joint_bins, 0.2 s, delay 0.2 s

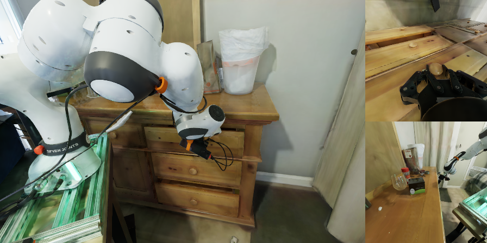R joints -53 68 44 -125 -22 159 -51, 464 150 -186, -11 65 -76, -73 46 50, 46. Camera 222 -584 342, 25 86 -45, 95 -32 -8

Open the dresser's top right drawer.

110 124 127 117 123 126 120 18
